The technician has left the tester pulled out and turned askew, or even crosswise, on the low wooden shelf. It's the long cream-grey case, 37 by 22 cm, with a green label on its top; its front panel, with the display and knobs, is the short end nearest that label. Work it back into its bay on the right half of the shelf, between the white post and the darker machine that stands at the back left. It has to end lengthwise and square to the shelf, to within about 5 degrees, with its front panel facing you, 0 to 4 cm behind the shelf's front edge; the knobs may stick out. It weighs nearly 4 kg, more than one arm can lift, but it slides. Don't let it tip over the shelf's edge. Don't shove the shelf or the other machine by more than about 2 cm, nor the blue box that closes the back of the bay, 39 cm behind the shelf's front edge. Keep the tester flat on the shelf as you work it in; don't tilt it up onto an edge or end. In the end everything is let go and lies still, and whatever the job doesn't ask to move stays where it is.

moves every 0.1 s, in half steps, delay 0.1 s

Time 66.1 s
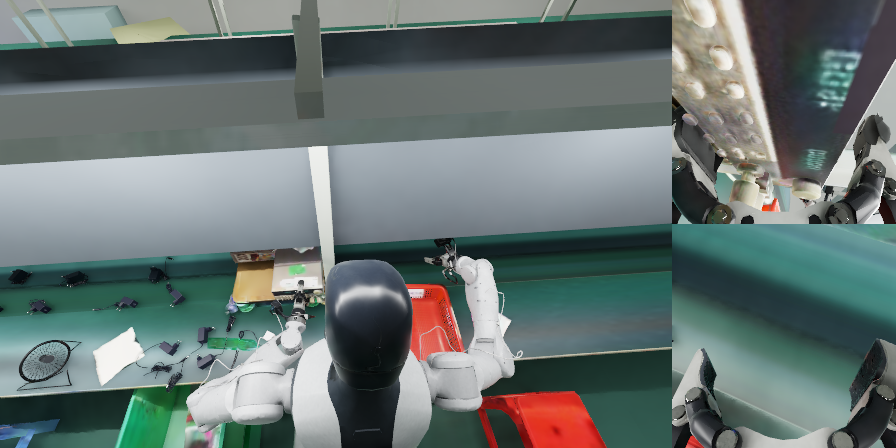C551 R611773422463561570589503545121e620741296 L457775381509514599498401514117e395740269

L500490504
L500490504
L500492504
L500492504
L500492504
L500492502
L500492502
L500494504
L500494502
L500494502
L500494502
L500494502
L500494502
L500494502
L500496502
L500496502
L500496502
L500496502
L500496502
L500496502
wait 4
L500496496504500498500
L501498488506500498500
L503502484508500499500
L504506480506498498500
L503504486
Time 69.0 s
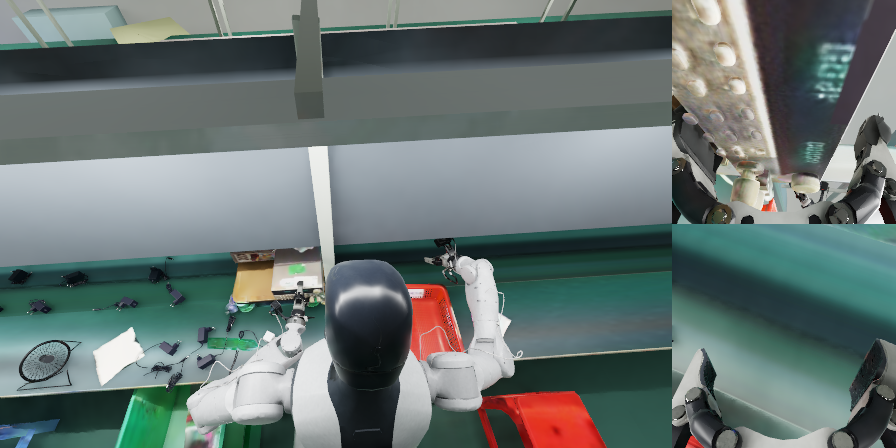C551 R611773422463561570589503545121e620741296 L457773379508508599497400508117e395740268

L507498493
L506486496
L506480498
L506480500
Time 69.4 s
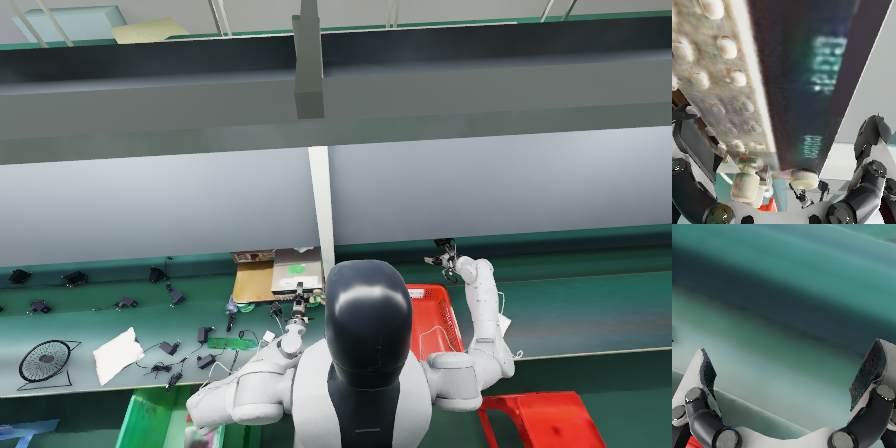C551 R611773422463561570589503545121e620741296 L457773378507508599498400508117e395740268

L506478502
L506478504
L506482506
L505486508
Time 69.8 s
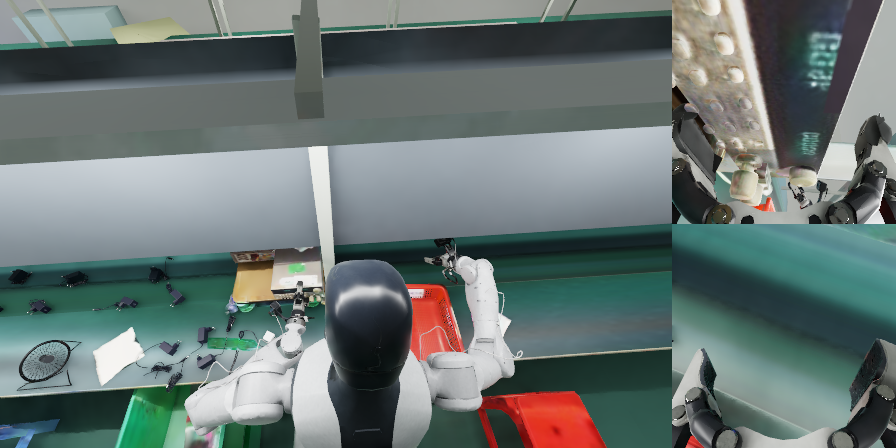C551 R611773422463561570589503545121e620741296 L457771378507509599498400510118e394739268

L505486510
L505484514
L505484516
L503484518
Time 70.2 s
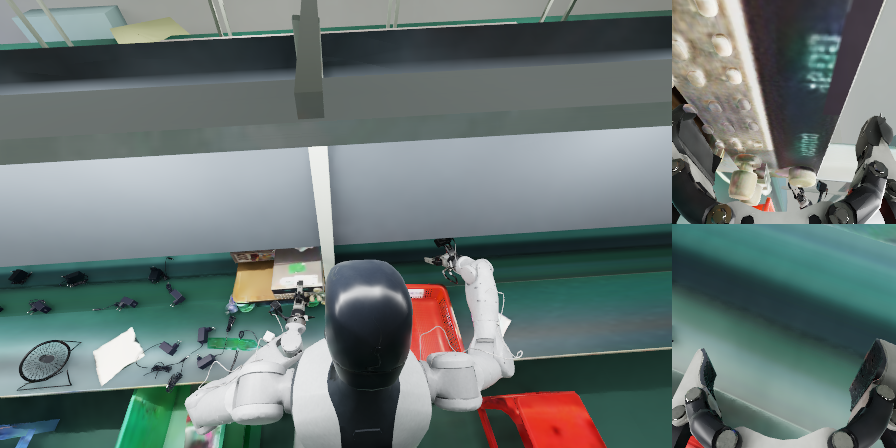C551 R611773422463561570589503545121e620741296 L457771379508510599497401510119e394739268

L499486518
L498486520
L498484520
L498482520
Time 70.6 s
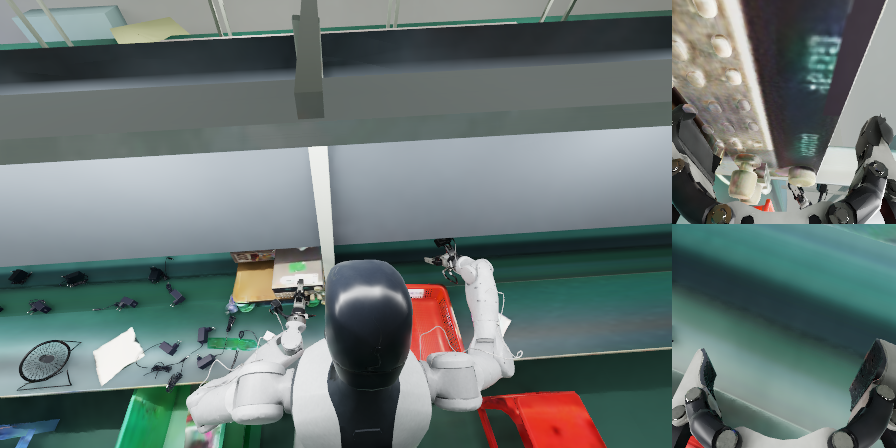C551 R611773422463561570589503545121e620741296 L457771381508510599497401511119e395740269

L498484520
L498484522
L498484520
L497482518
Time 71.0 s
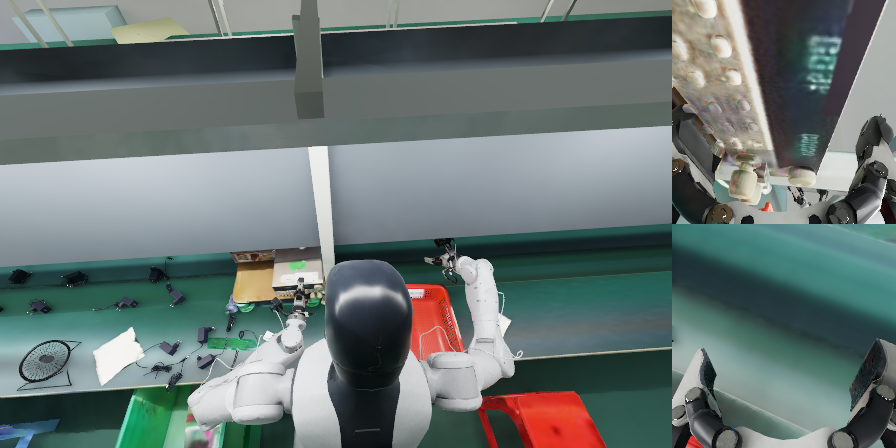C551 R611773422463561570589503545121e620741296 L457771383508510599497401511119e395740270

L497484518
L497490512
L499492508
L500494504
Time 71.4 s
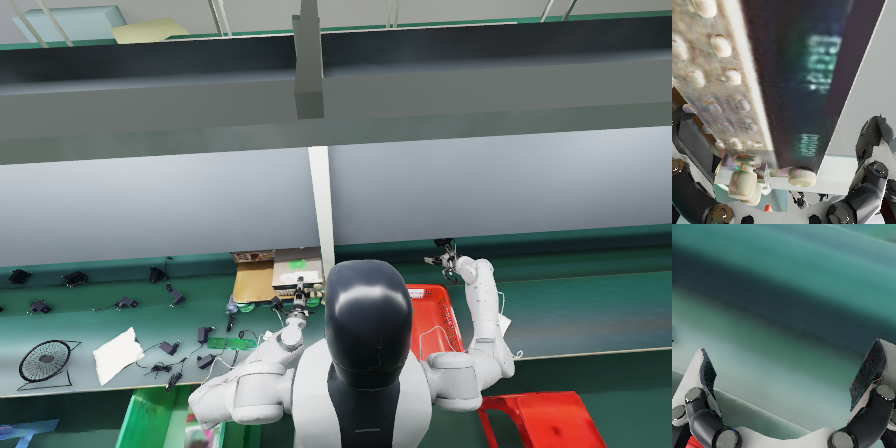C551 R611773422463561570589503545121e620741296 L457772384508510599497401511120e396741271

L502496500
L502500498
L502504496
L502502498
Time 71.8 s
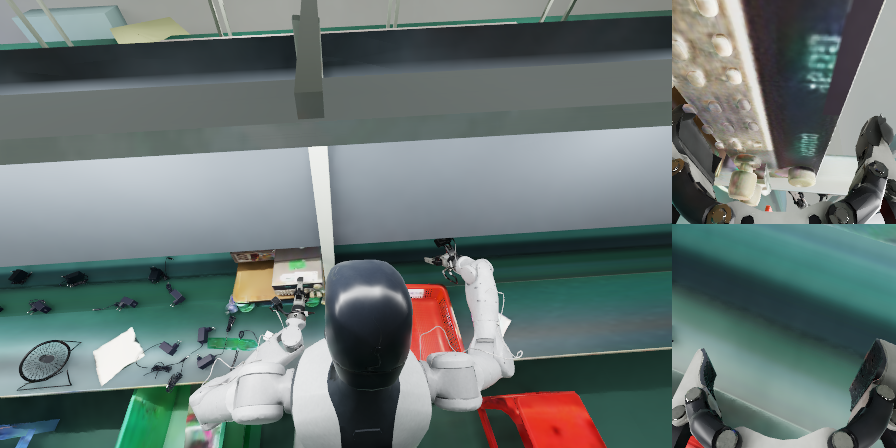C551 R611773422463561570589503545121e620741296 L457772384508508599497400509120e396741270

hold
Le505504492
Le505504492
hold
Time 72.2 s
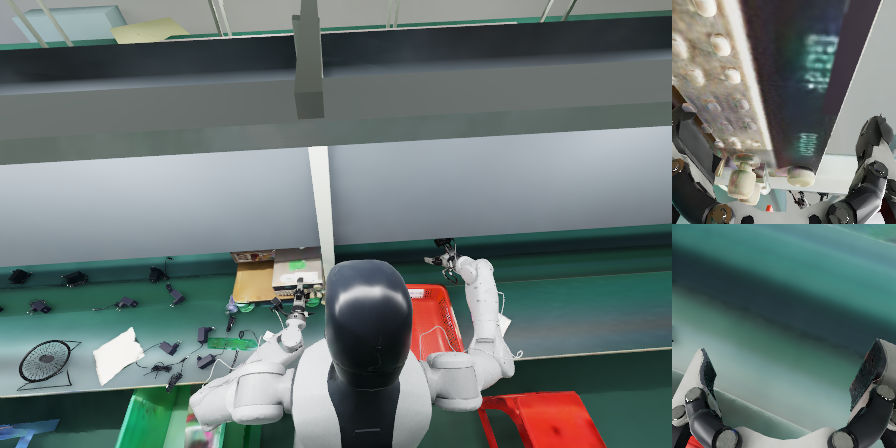C551 R611773422463561570589503545121e620741296 L457773383508509599497400509119e396741270

L502496500
L502498500
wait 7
L502502502
L502506504
L502510502
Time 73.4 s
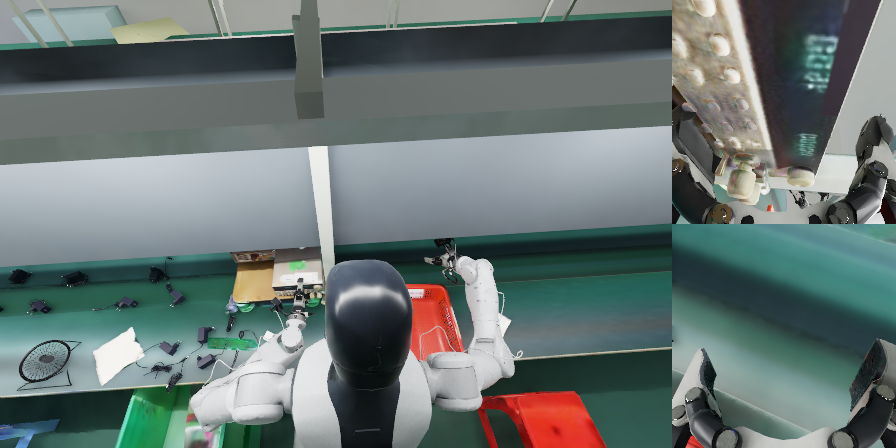C551 R611773422463561570589503545121e620741296 L457773383508509599497400509119e397742269

L502514498
L501518490
L499522482
L497522464
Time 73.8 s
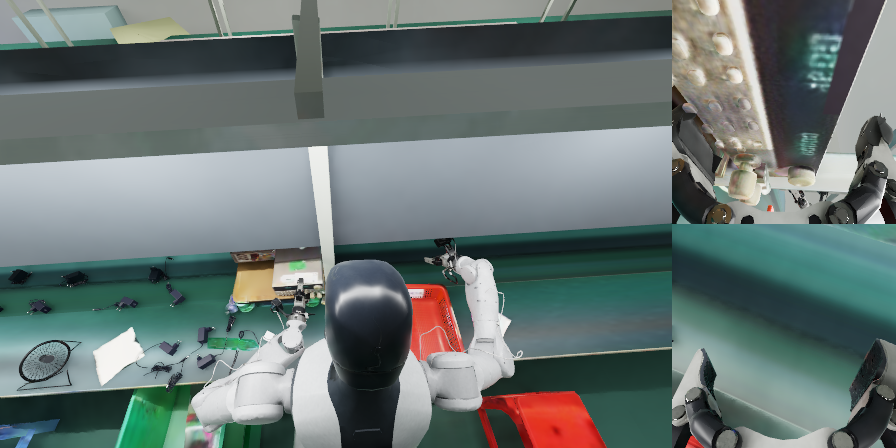C551 R611773422463561570589503545121e620741296 L457773383508505600497400506118e397742268

L496524450
L496528429492500501514
L494534419490502501500
L496538421488502501500
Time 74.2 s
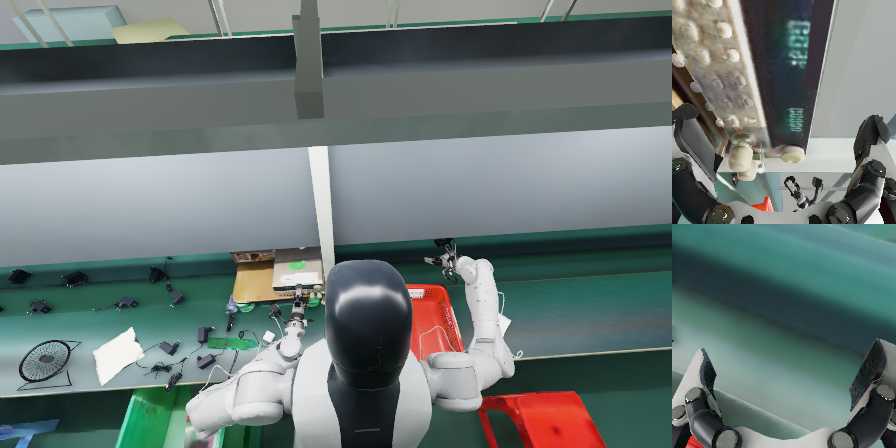C551 R611773422463561570589503545121e620741296 L456771373508502600496400503119e395739264

L496536450490500501500e497488468
L498534456490500501500e498492470
L496532454490500501500
L496532454490500501500
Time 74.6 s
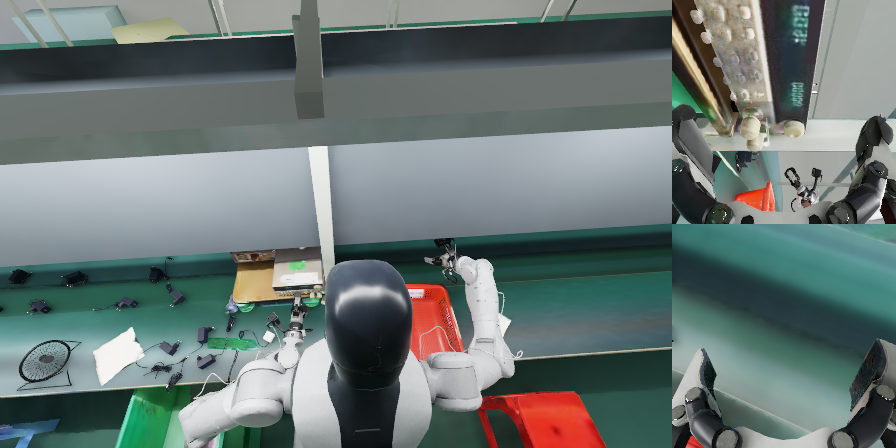C551 R611773422463561570589503545121e620741296 L455772366509503600496400503119e393736260

L497532460490500501500
L499532464490500501500
L499532468490500503500
L498532470490500503500
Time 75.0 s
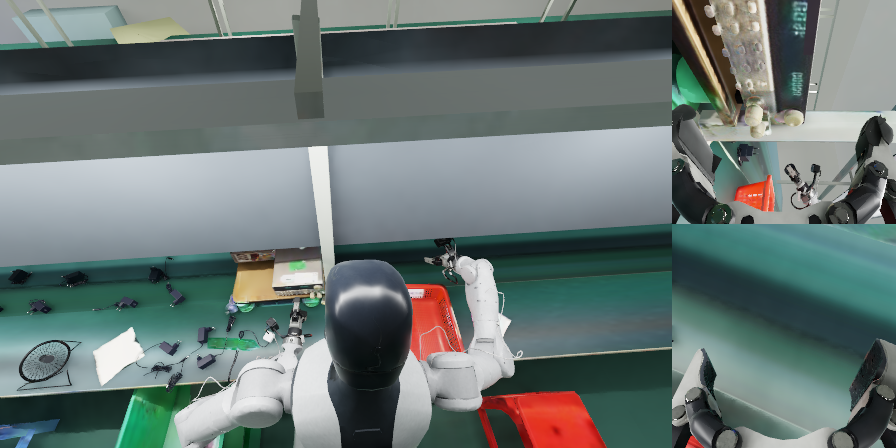C551 R611773422463561570589503545121e620741296 L455772362509503600496400503119e392734257

L498530472490500501500
L498530472490500501500
L498530472490500501500
L500532474490500501500
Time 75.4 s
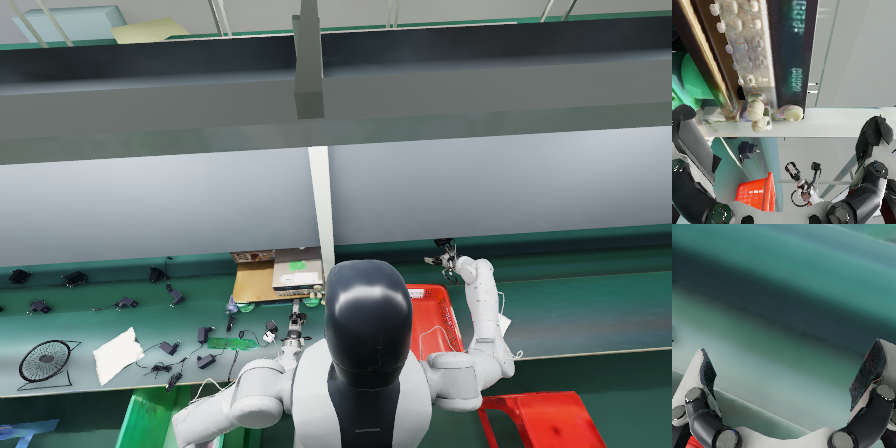C551 R611773422463561570589503545121e620741296 L454772359509503600496400503119e391733256

L500530478490500503500
L499530482492500503500
L499530484492500501500
L499532484490500501500
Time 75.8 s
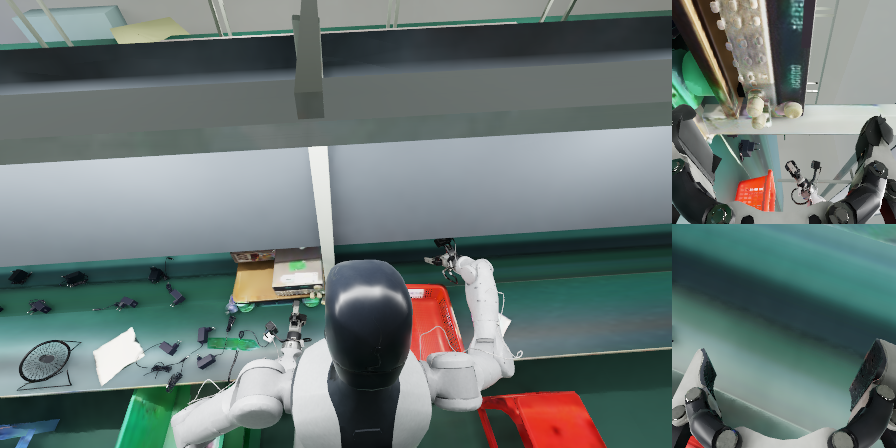C551 R611773422463561570589503545121e620741296 L454772358509502600496400503119e391732256

L499534484490500501500
L499534484490500501500
L499522490492500501500
L500512494
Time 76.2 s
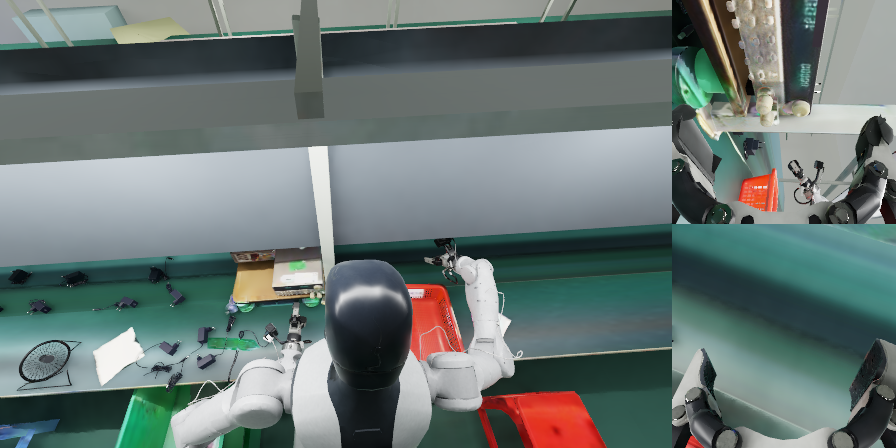C551 R611773422463561570589503545121e620741296 L454775357509506599496400506119e391732255

L502506496
hold
hold
hold
